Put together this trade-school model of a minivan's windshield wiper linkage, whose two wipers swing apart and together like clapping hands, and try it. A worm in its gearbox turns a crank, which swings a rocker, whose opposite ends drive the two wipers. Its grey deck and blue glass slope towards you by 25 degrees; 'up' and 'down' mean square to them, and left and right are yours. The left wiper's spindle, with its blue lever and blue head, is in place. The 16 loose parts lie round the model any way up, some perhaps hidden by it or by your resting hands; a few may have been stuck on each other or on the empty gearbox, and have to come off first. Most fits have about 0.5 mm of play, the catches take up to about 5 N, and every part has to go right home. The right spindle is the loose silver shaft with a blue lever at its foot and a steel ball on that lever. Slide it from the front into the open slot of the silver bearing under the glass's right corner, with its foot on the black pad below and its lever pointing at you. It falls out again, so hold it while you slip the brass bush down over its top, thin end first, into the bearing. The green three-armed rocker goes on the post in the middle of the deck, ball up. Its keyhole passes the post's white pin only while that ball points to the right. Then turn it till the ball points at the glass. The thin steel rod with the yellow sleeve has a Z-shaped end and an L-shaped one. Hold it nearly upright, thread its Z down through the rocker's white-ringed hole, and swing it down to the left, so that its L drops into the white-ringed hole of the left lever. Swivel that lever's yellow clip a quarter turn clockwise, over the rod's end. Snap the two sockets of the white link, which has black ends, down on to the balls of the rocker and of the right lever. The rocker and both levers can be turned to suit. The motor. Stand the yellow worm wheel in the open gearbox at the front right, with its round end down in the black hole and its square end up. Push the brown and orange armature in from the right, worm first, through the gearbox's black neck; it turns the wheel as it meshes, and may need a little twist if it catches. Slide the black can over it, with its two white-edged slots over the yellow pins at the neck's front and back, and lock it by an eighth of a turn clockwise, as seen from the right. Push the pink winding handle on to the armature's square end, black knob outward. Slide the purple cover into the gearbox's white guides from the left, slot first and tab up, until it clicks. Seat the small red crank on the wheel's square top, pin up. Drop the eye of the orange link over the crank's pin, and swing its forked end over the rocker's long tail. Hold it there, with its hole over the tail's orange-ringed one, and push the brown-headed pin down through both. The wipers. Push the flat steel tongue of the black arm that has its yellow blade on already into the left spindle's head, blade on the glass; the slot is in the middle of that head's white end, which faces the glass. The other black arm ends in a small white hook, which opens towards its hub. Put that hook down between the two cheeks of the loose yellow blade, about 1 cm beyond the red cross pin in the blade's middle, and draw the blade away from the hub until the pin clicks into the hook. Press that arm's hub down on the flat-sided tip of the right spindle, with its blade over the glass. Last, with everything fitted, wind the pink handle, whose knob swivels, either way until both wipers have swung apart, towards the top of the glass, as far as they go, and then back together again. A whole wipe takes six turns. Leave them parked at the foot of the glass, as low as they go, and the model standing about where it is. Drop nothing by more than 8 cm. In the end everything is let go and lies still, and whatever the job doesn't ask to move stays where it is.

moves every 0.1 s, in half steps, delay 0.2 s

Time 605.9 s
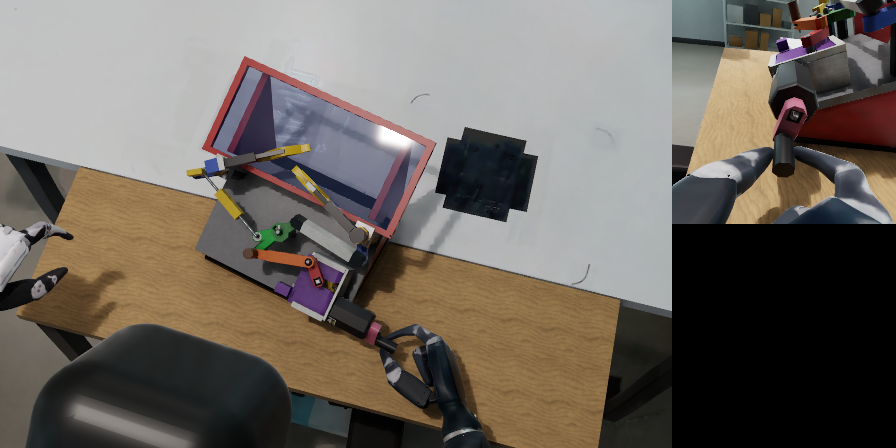C566 R517816347415526547545488588014e516820251 L413775363564569535518443580037e354794279

R515482525
R514480523
R511478520
R508476516
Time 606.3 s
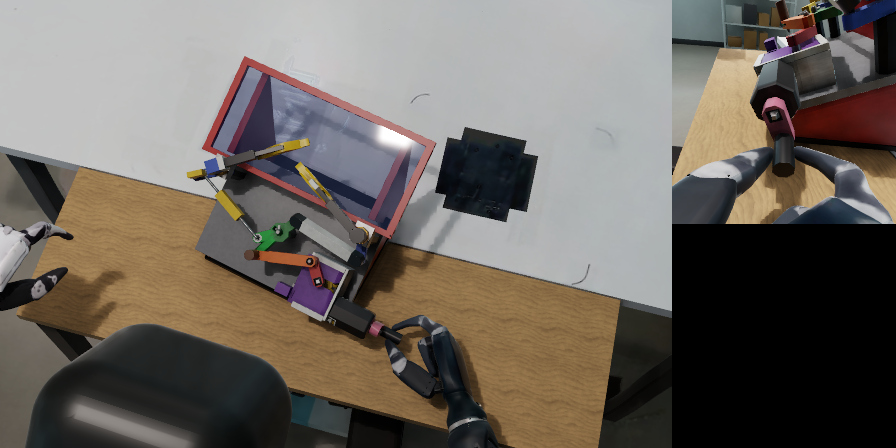C566 R519815350416526547546490588014e518819255 L413775363564569535518443580037e354794279

R507476514
R506476513
R506476511
R505472509
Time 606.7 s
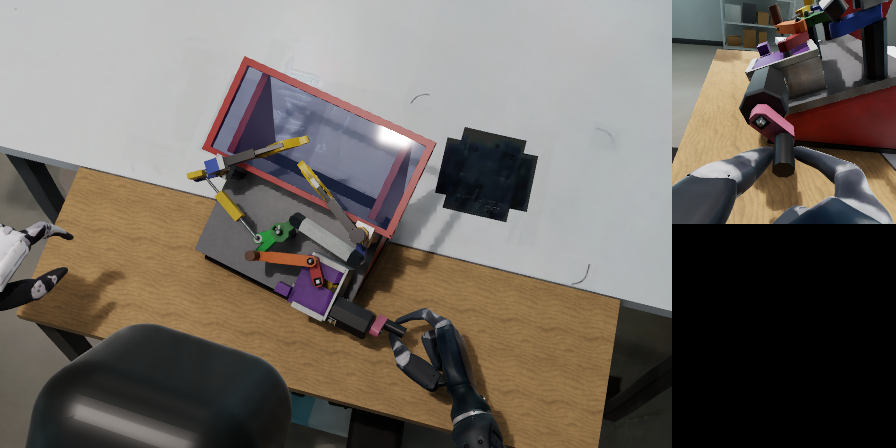C566 R520813352416527547546490588014e519819257 L413775363564569535518443580037e354794279

R504472507e492498520
R502470506e489498518
R498466505506500500491
R497464503506500500491
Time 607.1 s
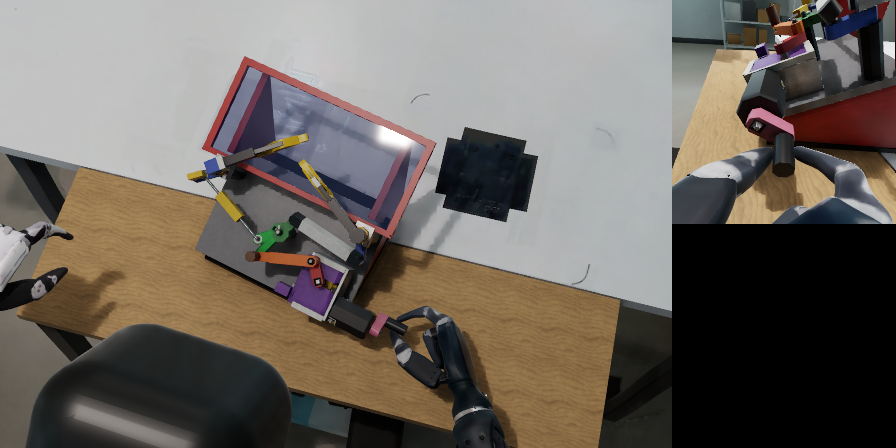C566 R520812352416528546546492588014e519819258 L413775363564569535518443580037e354794279

R496460501508500499491
R495456498510498499491
R494452496512498498491
R491450492514498497491e486498509
